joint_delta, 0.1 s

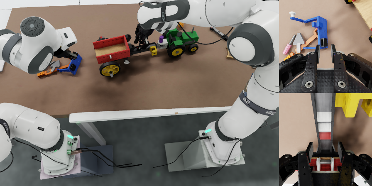R joints 35 11 0 -120 29 137 94, 459 -12 94, -6 37 -93, -98 -20 -1, 53. L joints -28 -52 1 -168 16 136 -11, 346 326 172, 38 4 -93, -31 -94 -16, 26. Camera -235 17 914, 44 -3 -90, -6 -100 0

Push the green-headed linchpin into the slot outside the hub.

R495470491508467456535487 L527502576505535495608501
